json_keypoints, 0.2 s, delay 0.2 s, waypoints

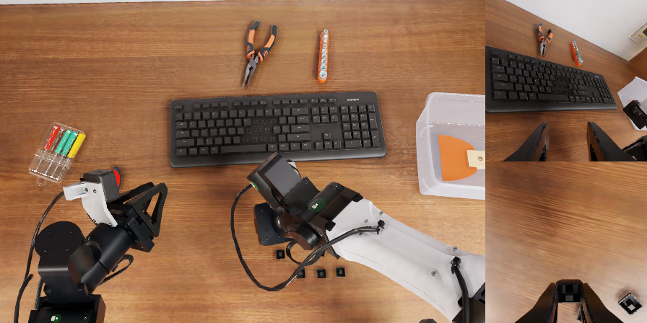R 234 -31 65, 21 22 -95, 19 -97 -18, 16. L 263 156 174, 79 -54 -27, -30 -74 61, 27. Camera 27 35 897, 36 -2 -93, -3 -100 1
{"right": {"points": [209.6, -57.6, 179.7, 231.1, -13.6, 68.6, 237.9, -48.6, 62.0]}, "left": {"points": [167.4, 221.7, 206.1, 255.7, 139.1, 188.0, 269.7, 173.8, 159.3]}}

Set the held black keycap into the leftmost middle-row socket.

{"right": {"points": [190.1, -87.8, 191.8, 219.4, -18.3, 97.0, 234.3, -45.4, 87.4]}, "left": {"points": [185.8, 207.6, 214.7, 250.0, 103.6, 214.8, 266.0, 123.8, 176.0]}}
